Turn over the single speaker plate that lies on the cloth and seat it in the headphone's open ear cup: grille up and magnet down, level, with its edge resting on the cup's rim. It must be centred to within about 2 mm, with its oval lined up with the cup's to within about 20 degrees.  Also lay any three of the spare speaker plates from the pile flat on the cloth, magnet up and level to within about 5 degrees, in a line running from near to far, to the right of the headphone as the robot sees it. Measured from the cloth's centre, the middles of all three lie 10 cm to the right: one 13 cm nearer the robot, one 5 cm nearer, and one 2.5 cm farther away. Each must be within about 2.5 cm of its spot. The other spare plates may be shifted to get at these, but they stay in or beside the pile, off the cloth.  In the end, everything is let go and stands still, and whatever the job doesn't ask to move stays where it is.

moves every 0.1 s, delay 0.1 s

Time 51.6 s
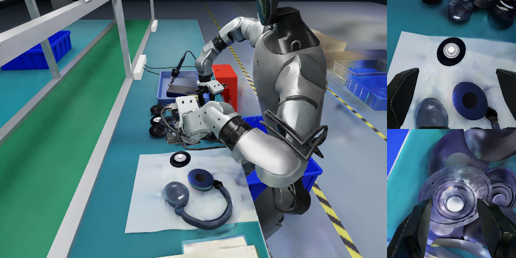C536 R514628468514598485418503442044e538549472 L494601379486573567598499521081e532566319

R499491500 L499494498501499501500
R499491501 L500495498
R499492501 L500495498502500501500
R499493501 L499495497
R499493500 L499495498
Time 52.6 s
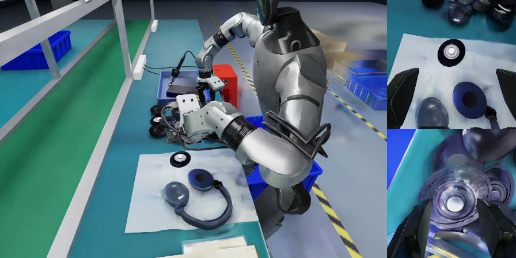C536 R514624468514598485418503443044e539546473 L494599378485571569598500521081e534565318

R499493500 L500496497
R498493501 L500496498
R498493501 L499496498501500501500
R498493501 L499496498
R498494500 L499496498
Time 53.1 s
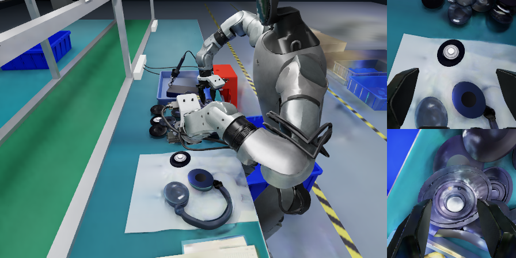C536 R514622468514598485418503443044e539545473 L494598378485571569598500521081e534565317

R498495500 L498497498
R498496501 L499498499
R498496501
R498497501
R498498500
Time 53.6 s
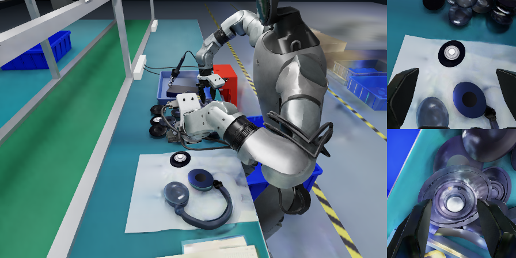C536 R514622468514598485418503443044e539544473 L494597377485570570598500522081e534565317

R499498500
hold
hold
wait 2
R498501492
R497501483
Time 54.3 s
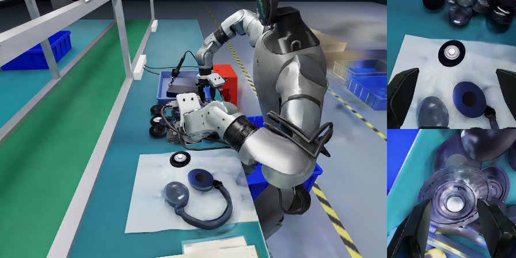C536 R514621467514598485418503443044e539544473 L494597377485570569598500522081e534565317

R495502471500502500490
R495502462
R494502460
R494503457500501501490
R494503456
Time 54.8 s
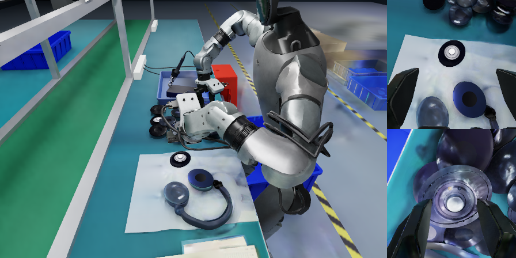C536 R512621455513598485417503444044e538545473 L494597377485570569598500522081e534565317

R495503455500502501490
R496501468
R496501469
R495501466501501501490
R494502456
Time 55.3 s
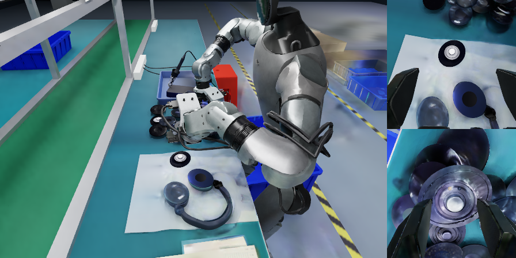C536 R510622439513598485416503446044e535551471 L494597377485570569598500522081e534565317

R496502470e490524490
R497502471501501500490e489525487
R493501467
R491500457
R495501470501501502490
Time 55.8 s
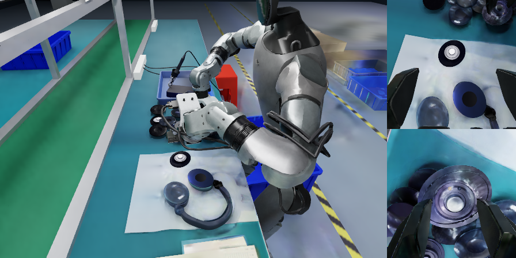C536 R509623425514598485415504447044e529561466 L494597377485570569598500522081e534565317

R498504472
R497507468
R496508457
R496507474
R498511475
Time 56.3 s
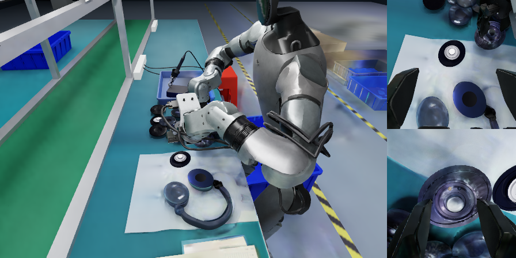C536 R507626408513598485415504448044e521570454 L494597377485570569598500522081e534565317

R499516471
R499515468
R497515479
R497515484
R498513486
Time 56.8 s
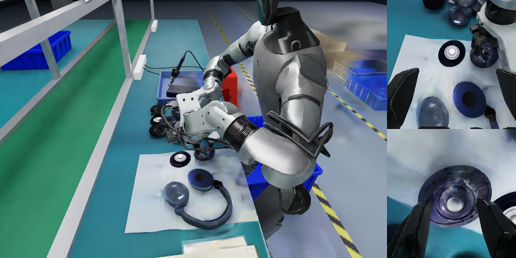C536 R508632399514598487414505449044e519575445 L494597377485570569598500522081e534565317

R499511490
R500507493
R500504493
R500502494499499502514
R500502494499499502513
